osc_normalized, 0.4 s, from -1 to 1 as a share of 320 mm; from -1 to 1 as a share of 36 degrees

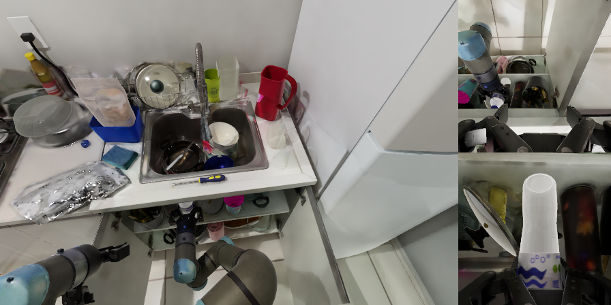R 603 125 148, 95 0 -31, 0 100 0, 60. L 376 309 422, 45 -2 -89, 3 100 0, 88. Camera 164 -3 1106, 58 -8 -81, -14 -99 0

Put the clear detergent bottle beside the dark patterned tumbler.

[0.004, 0.000, -0.013, 0.000, 0.000, 0.000, 0.53, 0.000, 0.000, 0.000, 0.000, 0.000, 0.000, -1.00]
